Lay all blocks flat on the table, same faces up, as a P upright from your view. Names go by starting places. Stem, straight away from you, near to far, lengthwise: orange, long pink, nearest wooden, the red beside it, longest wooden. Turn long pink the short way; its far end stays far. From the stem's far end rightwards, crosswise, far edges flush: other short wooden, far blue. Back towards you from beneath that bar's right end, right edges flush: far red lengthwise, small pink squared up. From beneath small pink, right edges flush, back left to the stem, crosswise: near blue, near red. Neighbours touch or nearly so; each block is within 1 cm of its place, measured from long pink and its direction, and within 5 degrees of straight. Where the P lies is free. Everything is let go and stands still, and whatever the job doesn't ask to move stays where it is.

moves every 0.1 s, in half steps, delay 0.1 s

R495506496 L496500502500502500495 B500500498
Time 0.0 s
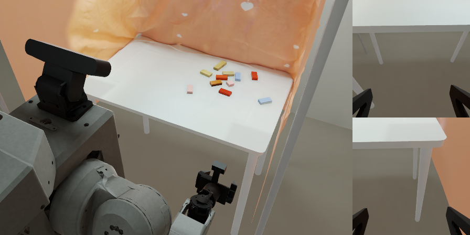C542 R540727422543538582588502453089e460731287 L432726479546537581587498451089e361730339 E500536

R492512493 L495498503500502500495
R477532478496498502500 L484494509497506504492
R464550467493496504500 L475488513497510504492
R446574450488494504500e482460424 L462480523498514505492
R433588443487492505500e479452414 L457480525497516506492
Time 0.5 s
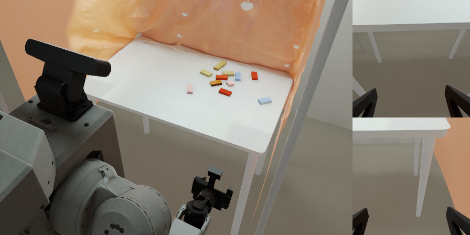C542 R534733417540541582589502455089e457726279 L427726482550540577584498446076e356730345 E500536

R424602432485490506500 L453476530495518507492
R423610425483490507500 L448472535495520507492e411486575
R418612424483490507500 L448474535496520509492e402478580
R418610424485492506500 L446476534494522510492
R422604426485492506500 L445480532495520512492
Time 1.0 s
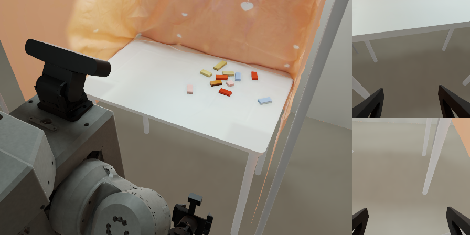C542 R515757402532551580593501462089e451714262 L415720489560547565575498433060e339727360 E500536

R424602427484492504500 L447478533497518511492
R439586437486492503500 L460482526498516508492e418456558
R445574445488494504500 L466488521497514506492e423452551
R460554460492496502500 L474490514499512507492
R470542471 L478496510498508505495
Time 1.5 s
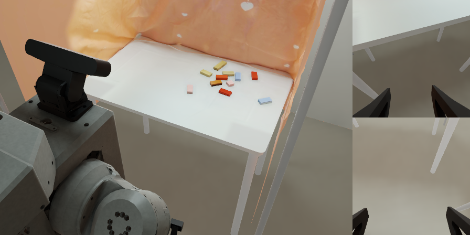C542 R500776389526560575595500468089e448705253 L404714497564552557566501425044e322719373 E500536

R485526481e520492482 L488498504499506503500
R492518486498498501500e525494484 L496500500e468474513
R495510491 Le473478508
R502506495 L498504496
R500504496 L500504496
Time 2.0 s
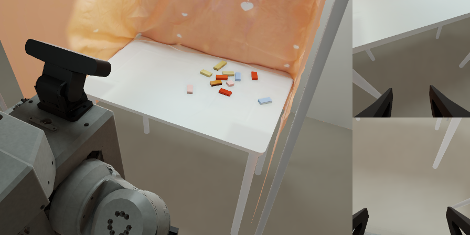C542 R498779387525561575595500469089e450704251 L403714497565553555564501423042e316715377 E500536

R500504496
R500504496
R500504496
R501504497
R499502498
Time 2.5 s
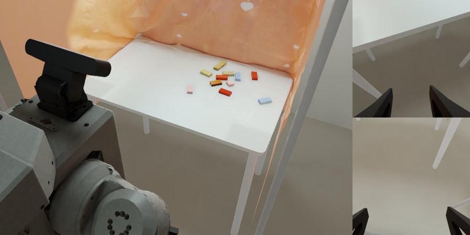C542 R497779386525561575595500469089e450704251 L403714497565553555564501423042e316715377 E500536

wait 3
B505500498
B510499496
B515499495
B518498494
B519498494
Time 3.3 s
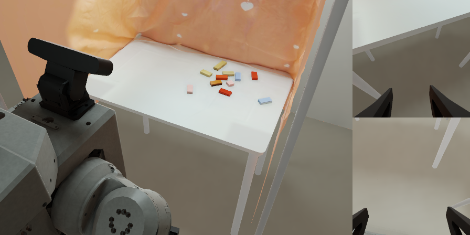C542 R499779388525561575595500468089e451704253 L405714499565553554563501423042e317715379 E500536

B519497495
B519497495
B520497495
B520498494
B520498494
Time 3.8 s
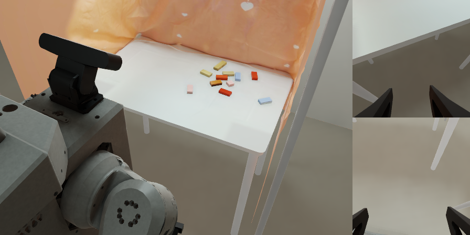C542 R502779391526561574594500467089e452704257 L410714504566553553562501422042e320715385 E500536

B520498494
B520497495
B520497495
B520497495
B520498495
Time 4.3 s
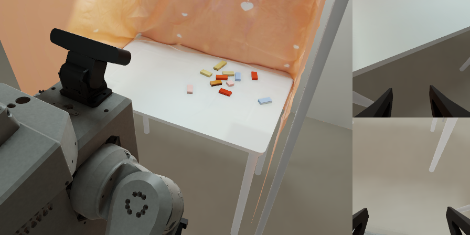C542 R507779396527561574594500465089e455704262 L417714510567553552561501421042e325715393 E500536

B519498494
B519498494
B519497494
B520497495
B520497495
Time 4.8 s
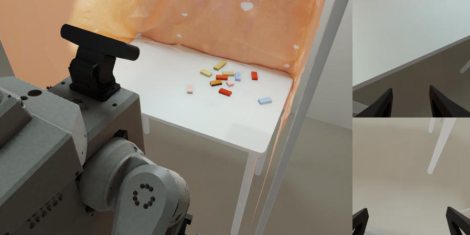C542 R511779400528561574593500464089e457704267 L422714515568553551560501420042e329715399 E500536

B520497495
B520498494
B520498494
B520498494
B520498495
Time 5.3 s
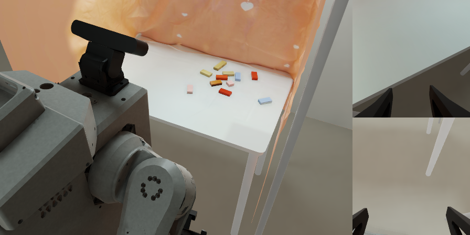C542 R515779404530561573593500463089e459704272 L428714521569553550559501419042e333715406 E500536

B519497495
B519497495
B519497495
B520497494
B520498494
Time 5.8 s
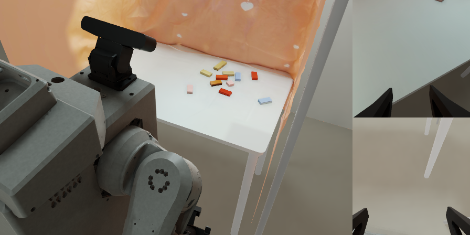C542 R519779407531561573592500461089e461704276 L434714525569553549558501418042e337715412 E500536

B520498494
B520498495
B520498495
B520497495
B520497494
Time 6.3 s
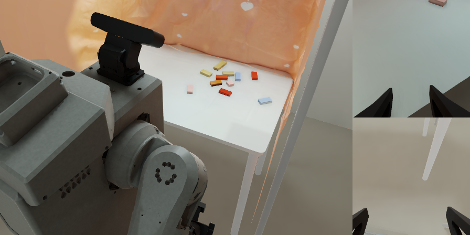C542 R523779411532561572592500460089e464704281 L440714531570553548556501417042e341715419 E500536

B519497494
B519497494
B519498494
B520498495
B520498495
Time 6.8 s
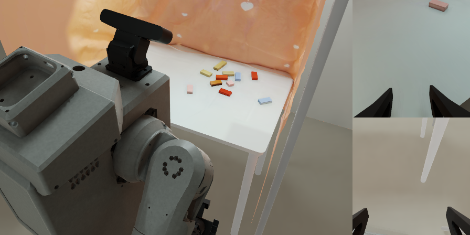C542 R528779415533561572591500458089e466704286 L446714535571553547555501417042e346715425 E500536

B520498495
B520497495
B520497494
B520497494
B520497494
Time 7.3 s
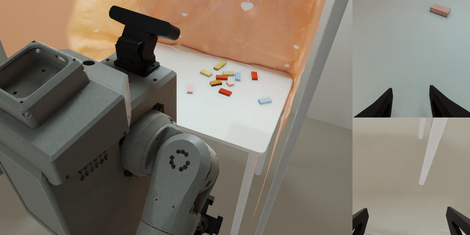C542 R532779418534561571590500457089e468704290 L452714540571553546554501416042e350715432 E500536

B520498494
B519498495
B519498495
B519498495
B520497495
